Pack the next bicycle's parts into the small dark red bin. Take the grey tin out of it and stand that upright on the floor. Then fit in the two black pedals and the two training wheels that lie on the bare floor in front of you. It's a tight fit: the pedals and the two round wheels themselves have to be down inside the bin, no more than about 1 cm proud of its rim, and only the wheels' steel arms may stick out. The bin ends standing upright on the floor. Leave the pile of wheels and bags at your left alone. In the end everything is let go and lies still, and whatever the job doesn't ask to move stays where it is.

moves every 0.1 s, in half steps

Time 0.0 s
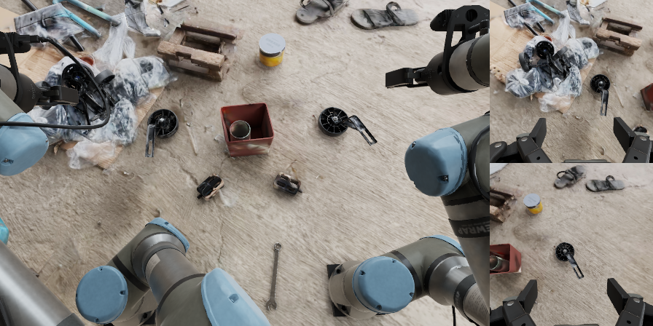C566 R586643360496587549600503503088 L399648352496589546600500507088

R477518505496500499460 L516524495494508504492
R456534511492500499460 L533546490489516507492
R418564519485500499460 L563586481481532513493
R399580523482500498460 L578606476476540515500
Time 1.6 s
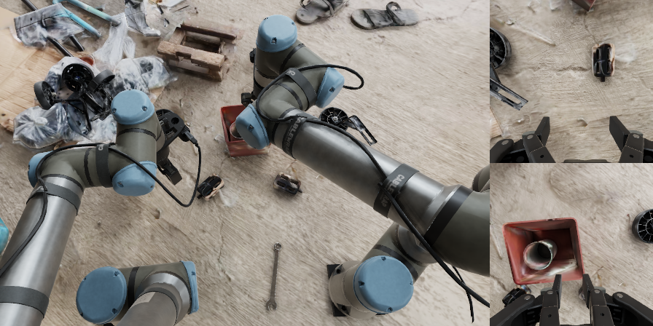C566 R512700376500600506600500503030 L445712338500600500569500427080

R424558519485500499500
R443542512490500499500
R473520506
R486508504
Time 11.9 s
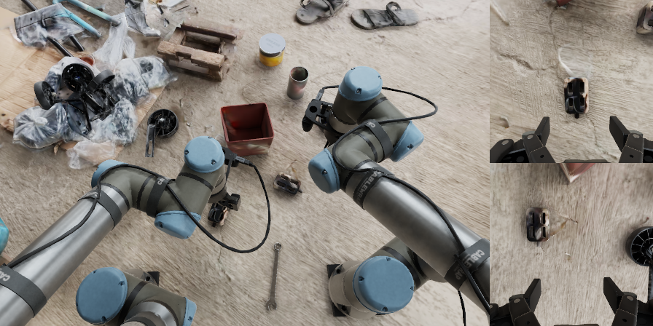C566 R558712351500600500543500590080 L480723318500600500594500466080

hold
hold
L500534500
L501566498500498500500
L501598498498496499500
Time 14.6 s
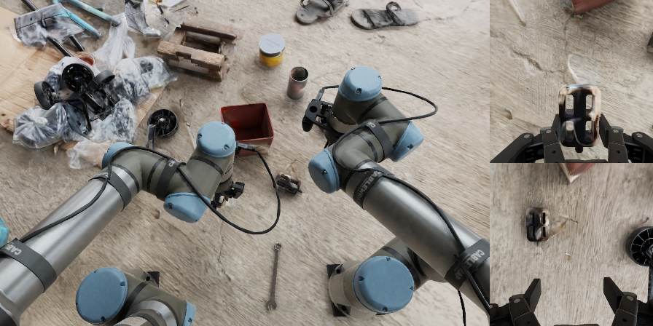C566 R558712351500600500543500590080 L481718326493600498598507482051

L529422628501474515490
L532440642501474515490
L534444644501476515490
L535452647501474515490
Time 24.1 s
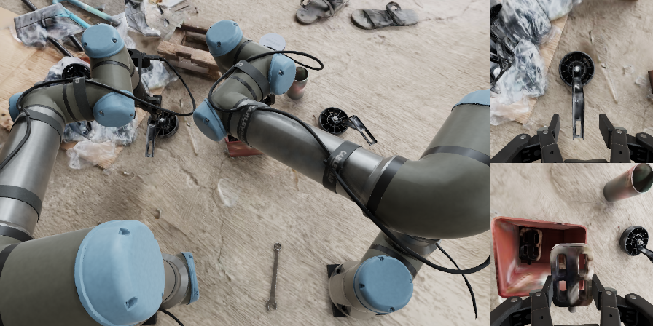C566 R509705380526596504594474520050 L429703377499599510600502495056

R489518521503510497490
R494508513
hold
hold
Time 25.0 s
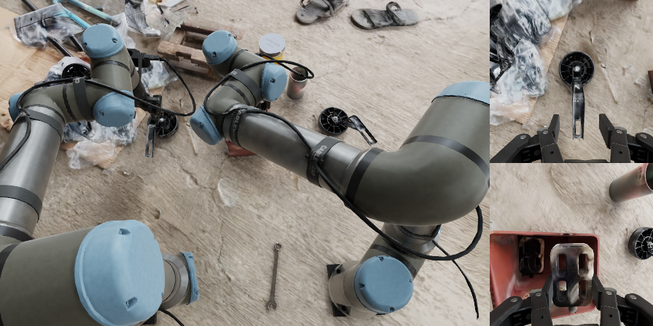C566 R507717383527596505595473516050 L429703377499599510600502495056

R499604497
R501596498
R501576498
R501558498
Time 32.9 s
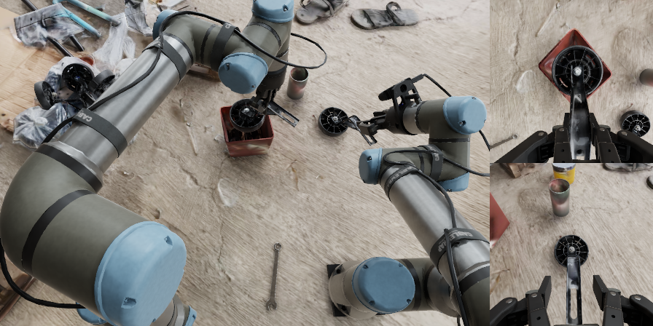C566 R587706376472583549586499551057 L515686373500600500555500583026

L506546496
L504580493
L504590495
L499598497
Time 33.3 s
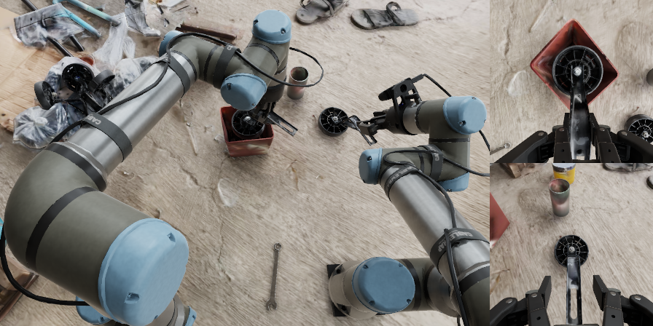C566 R587706376472583549586499551057 L515700372500600501556499583026

L501590498
L501568498
L501552498
L501538498
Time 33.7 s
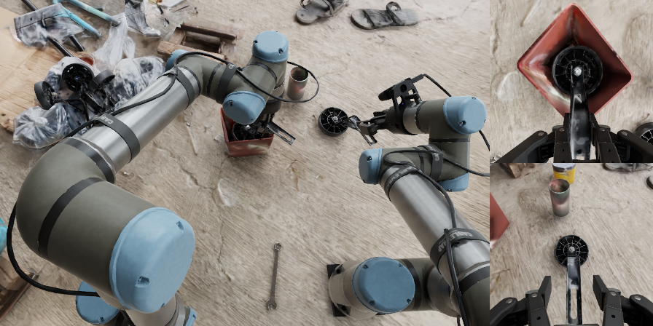C566 R587706376472583549586499551057 L515710372500600501556499583026

L499538497
L499524497
L499512497
hold
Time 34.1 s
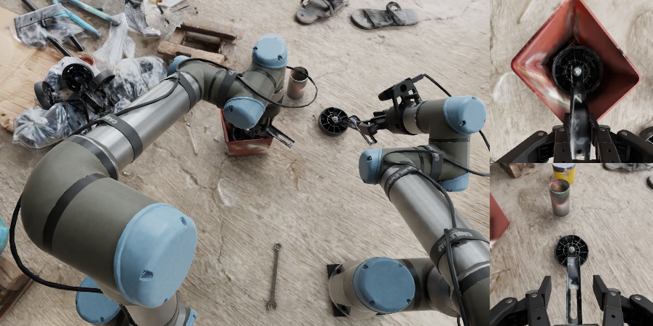C566 R587706376472583549586499551057 L515715372500600501556499583026

hold
L500502500500500500516
L500502500500500500516
L500502500500500500516
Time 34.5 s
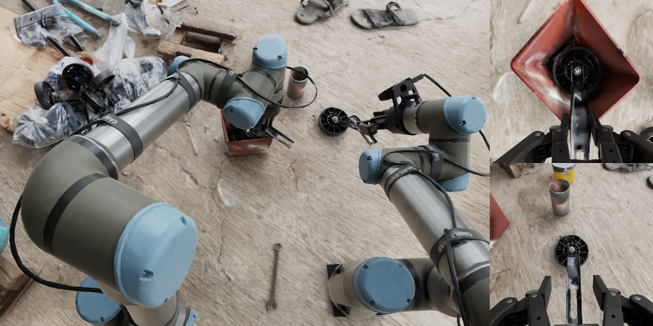C566 R587706376472583549586499551057 L515715372500600501556499583037

L501500498500500500510
hold
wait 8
L499480502
L500462500
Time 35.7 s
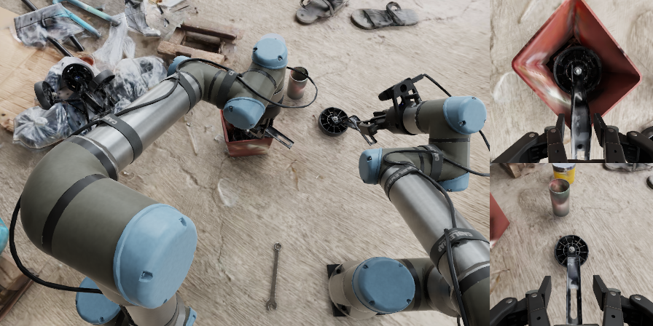C566 R587706376472583549586499551057 L515714372500600501556499583042

L499436502
L499426502
L501434503
L499452502
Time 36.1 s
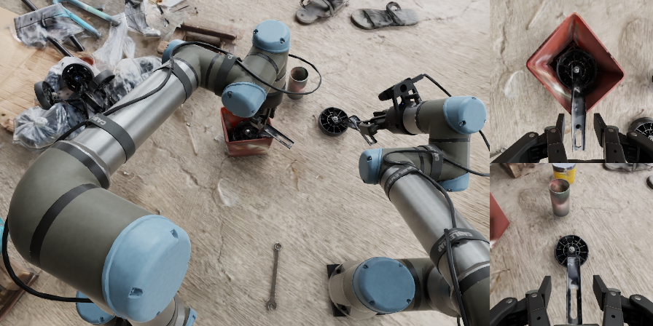C566 R587706376472583549586499551057 L515702372500600501556499583042

L499476502
L499488502
hold
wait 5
R494524513 L478488490
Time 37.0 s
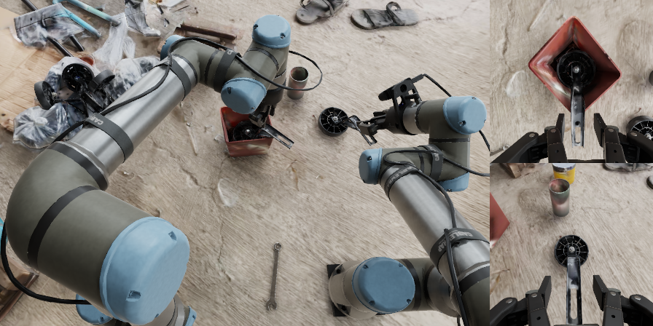C566 R587707376472583549586499551057 L515700372500600501556499583042

R489550526 L456476479
R486570535 L418456462
R486568535 L398446453
R485558531 L379436446
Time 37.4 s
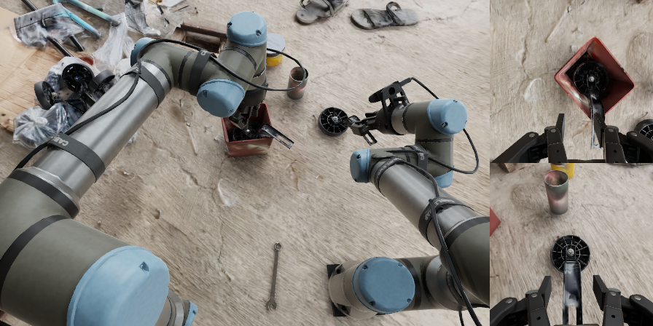C566 R585718382472583549586499550057 L501692366501600501556499583042

R485548526 L378434444
R486538523 L376434443
R487536521 L376434443
R492522512 L375436445
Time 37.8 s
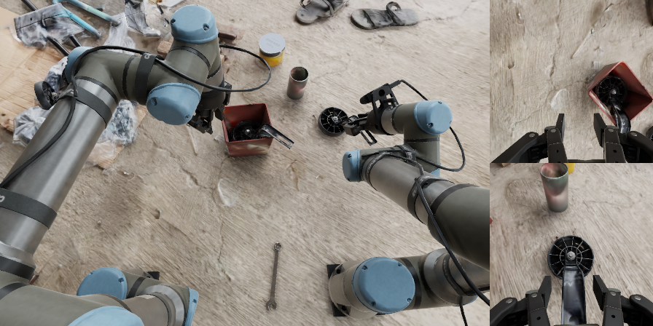C566 R583725386472583549586499550057 L478680356501600501556499583042

R496508507 L377436446
L388442450
L400446453
L426462464
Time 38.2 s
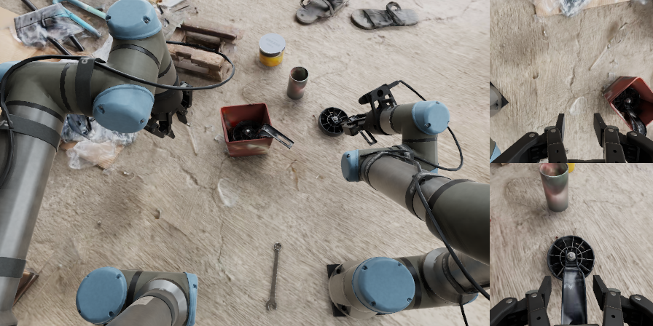C566 R582726386472583549586499550057 L459669347501600501556499583042

L445472475
L474488489
L489496496
hold
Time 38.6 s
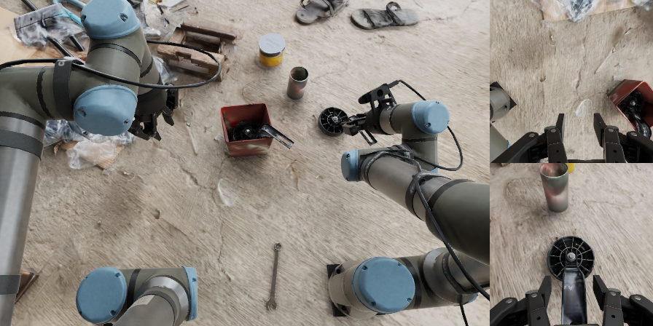C566 R582725386472583549586499551057 L454666345501600501556499583042

hold
R500500500500500500460
R500500500500500500460
R500500500500500500460
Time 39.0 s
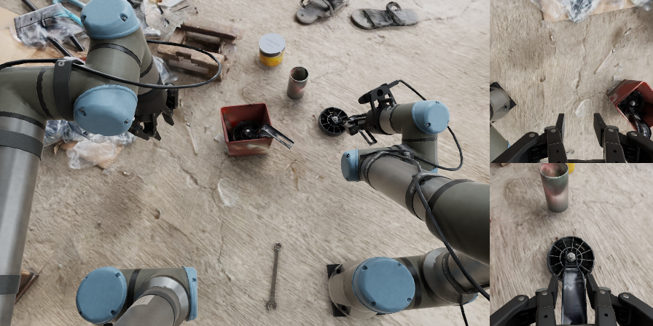C566 R582725387472583549586499551033 L454666345501600501556499583042

R500500500500500500461
R500500500500500500475
R500500500500500500475
R498474499500500500475
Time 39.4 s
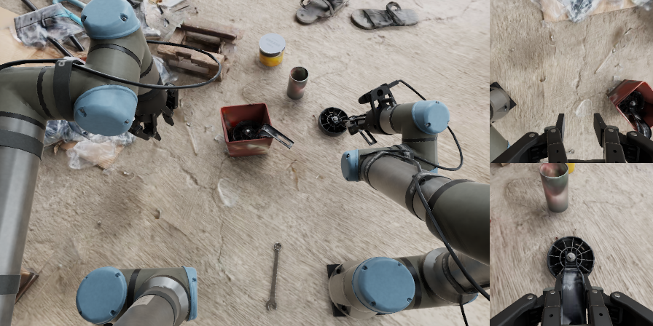C566 R582725386472583549586499551026 L454667345500600501556499583042

R496448499499498497490
R463414498496492492490
R432404496492488487490
R401396494489482482490
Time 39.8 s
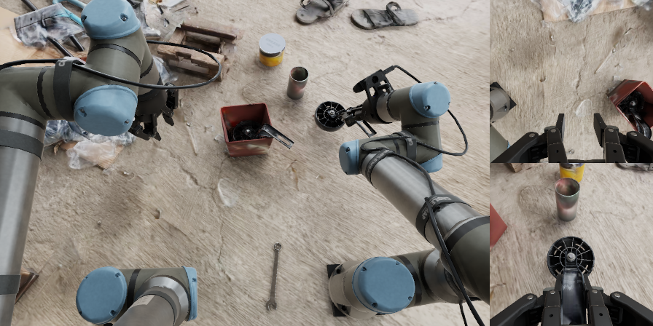C566 R574711386475586544584497555026 L454667345500600501556499583042

R395398492488480479490
R387400491488478479490
R386402493487478481490
R386404493487478481490
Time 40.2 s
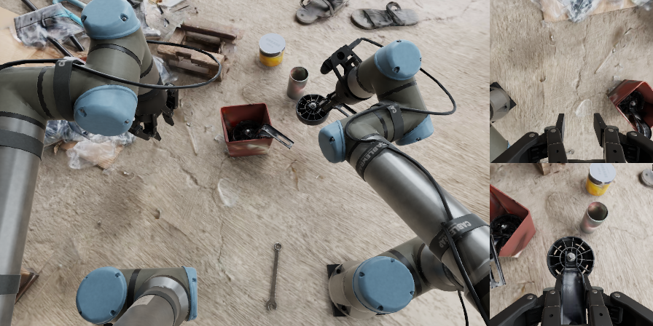C566 R554693384481592534575491566026 L454667345500600501556499583042

R386404493486476480490
R384406493485476482490
R384408494484476484490
R380414493482476483490
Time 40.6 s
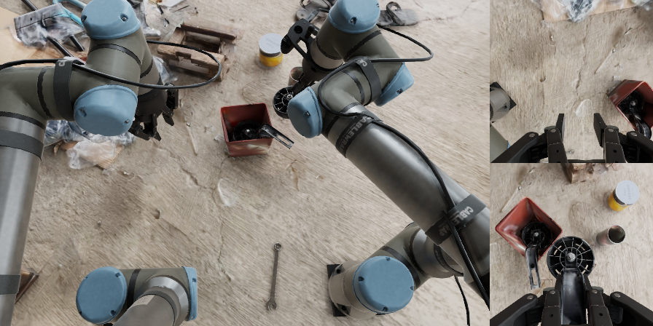C566 R534676383487597522563491577026 L454667345500600501556499583042

R376418492483474482490
R367454493479470480490
R363486494479468482490
R379536495478472484490
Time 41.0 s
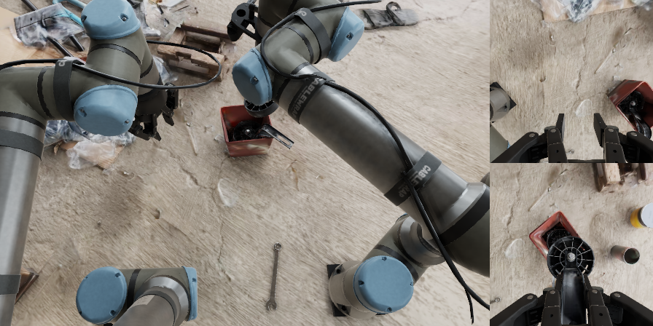C566 R510668382495600509547495588026 L454667345500600501556499583042

R402562496483478488490
R436568497488484492490
R452550499491488495490
R477522499494494498490
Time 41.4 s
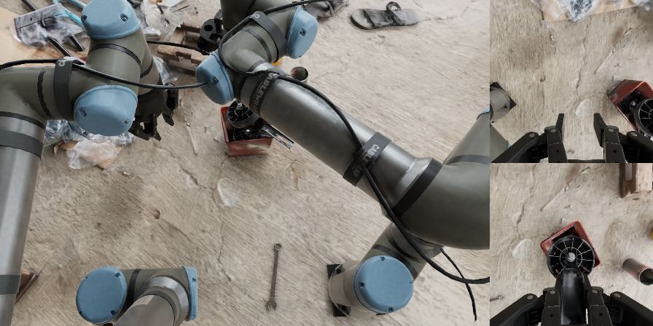C566 R499678381500600501537499593026 L454667345500600501556499583042

R489510501
hold
hold
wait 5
R499530504502502501490
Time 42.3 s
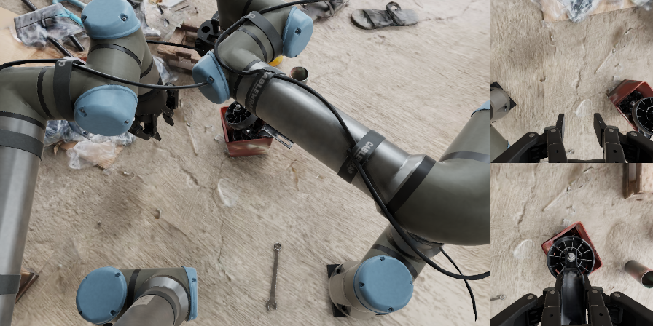C566 R498679381500600500537500593026 L454667345500600501556499583042

R496558505503504503490
R497590503
R499598502
R500586500
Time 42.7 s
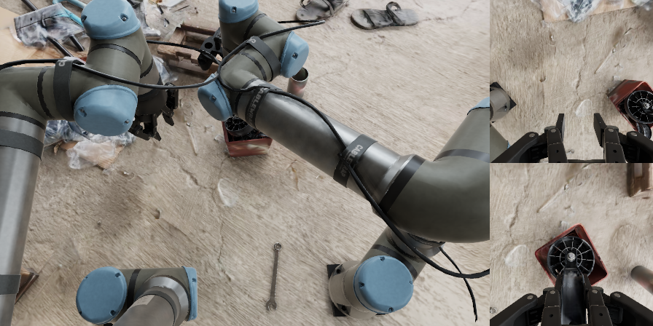C566 R497693382499600501539499592026 L454667345500600501556499583042

R503568499
R501548498
R501544498
R500526500
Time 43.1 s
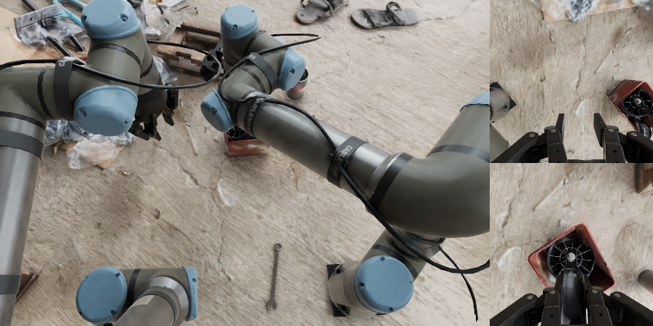C566 R497702382499600501539499592026 L454667345500600501556499583042

R501514498
hold
hold
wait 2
R500500500500500500516
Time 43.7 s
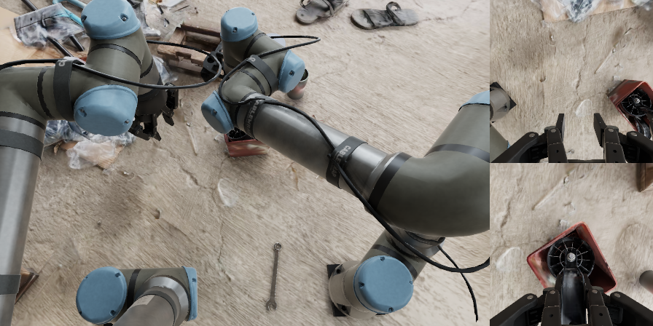C566 R497703382499600501539499592026 L454667345500600501556499583042

R500500500500500500516
R500500500500498500516
R500500500500498500510
hold
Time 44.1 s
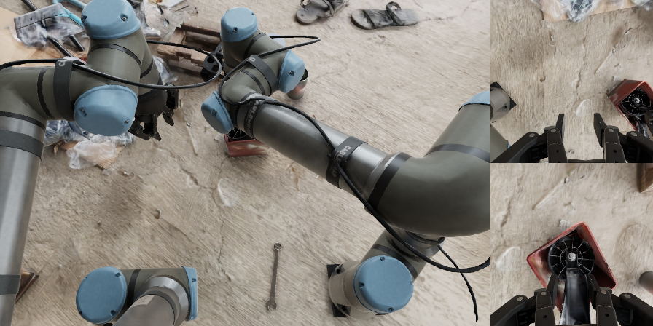C566 R497703382499600501538499593042 L454667345500600501556499583042

hold
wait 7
R500472500
R500446500
R500406500
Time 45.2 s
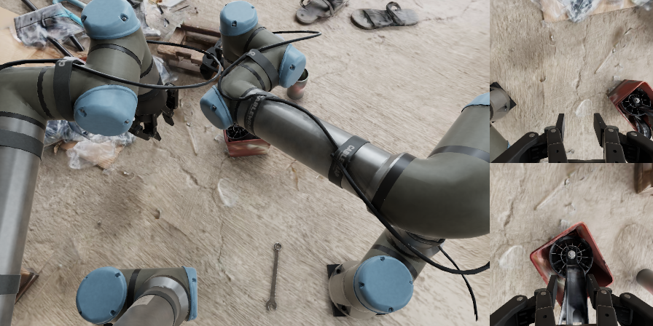C566 R497697382499600501538500593042 L454667345500600501556499583042

R500390500
R500378500
R500380500
R501404498
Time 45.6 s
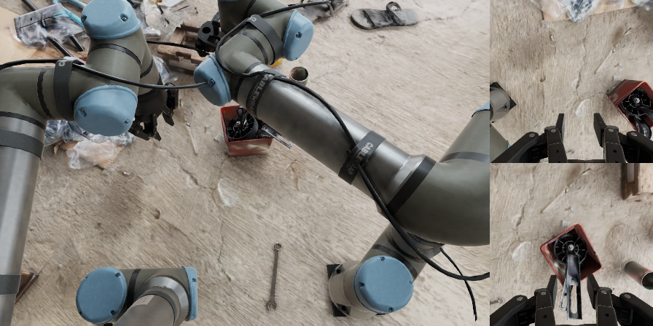C566 R497677382499600501538499593042 L454667345500600501556499583042

R501428498
R501466498
R500482500
hold
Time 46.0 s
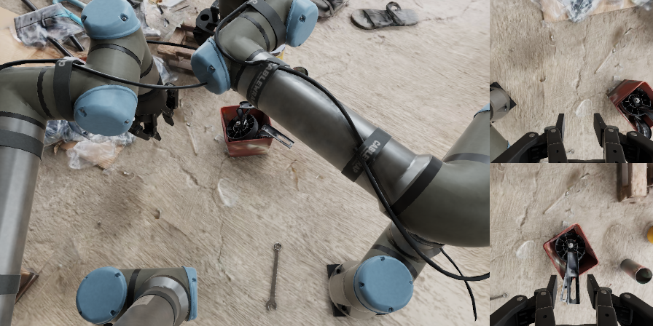C566 R498671382499600501538499593042 L454667345500600501556499583042

hold
hold
hold
hold
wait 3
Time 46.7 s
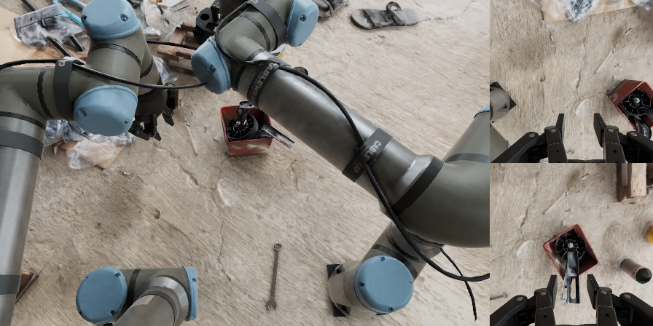C566 R498671382499600501538499593042 L454667345500600501556499583042

hold
hold
hold
hold
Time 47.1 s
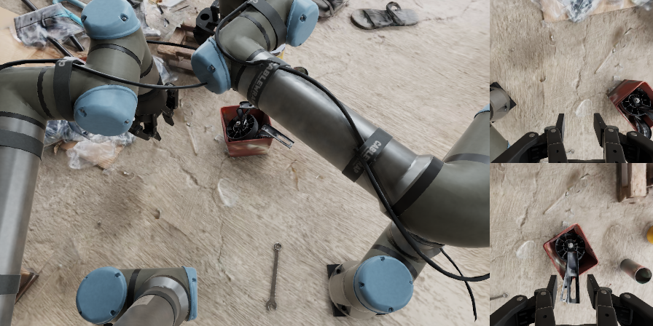C566 R498671382499600501538499593042 L454667345500600501556499583042

hold
hold
hold
hold
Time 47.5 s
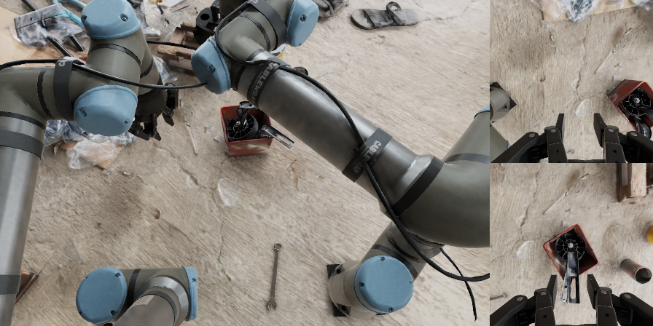C566 R498671382499600501538499593042 L454667345500600501556499583042

done
